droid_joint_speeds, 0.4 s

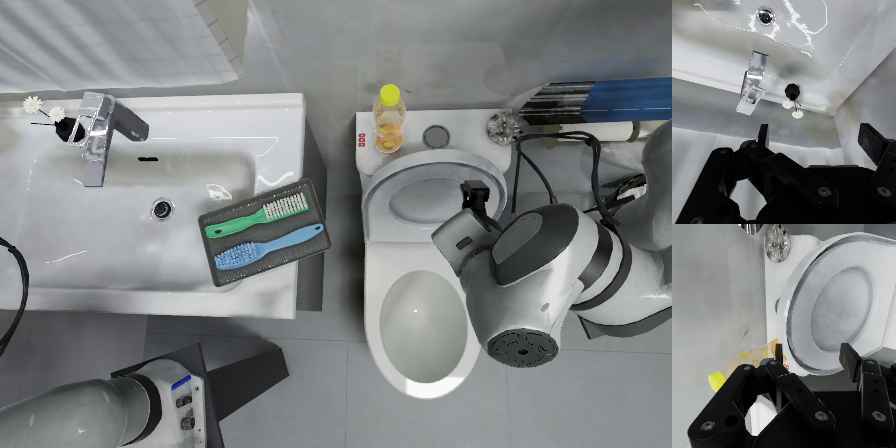R joints 109 -22 -21 -165 -52 114 57, 144 -215 568, 62 -23 -75, -70 26 -66, 60. L joints 2 -64 8 -160 5 126 7, 352 531 821, 50 1 -86, 0 100 1, 87. Camera 10 -13 1290, 24 3 -97, -31 -94 -11

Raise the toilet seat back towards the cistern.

[0.01, -0.03, 0.03, 0.01, 0.04, -0.05, -0.02, 0.32, 0.00, 0.00, 0.00, 0.00, 0.00, 0.00, 0.00, 0.00]
